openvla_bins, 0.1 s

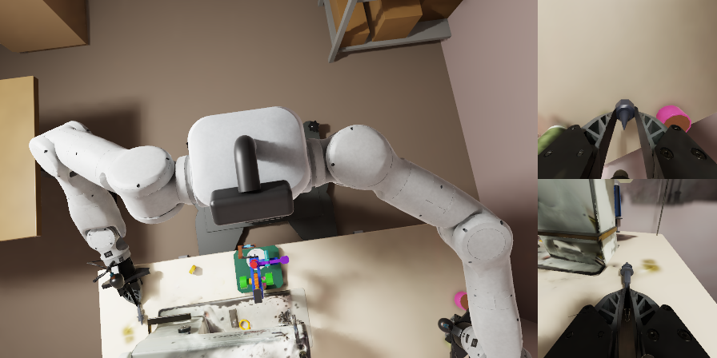R -422 403 995, 27 93 25, -95 30 -9, 7. L 545 448 940, 12 22 97, 45 -88 15, 28. Camera 1047, 0 -16 -99

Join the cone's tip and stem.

128 128 126 128 128 128 0 123 126 127 129 124 125 0
